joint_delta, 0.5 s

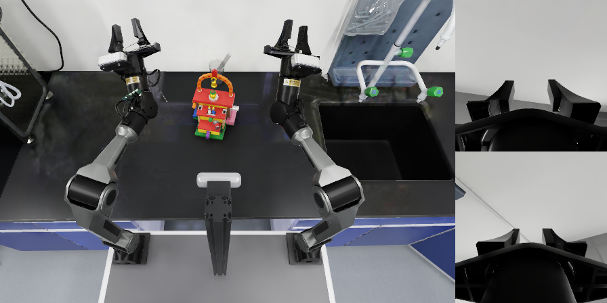R joints 22 90 -79 30 -52 -11, 442 -205 570, 78 -10 61, -15 93 35, 33. L joints -18 92 -80 -33 -50 17, 460 241 555, 81 17 57, 4 94 -33, 48. Camera -199 -12 1038, 50 -2 -87, -1 -100 2

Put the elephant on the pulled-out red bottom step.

R495515490495522495501 L500500500500500500499
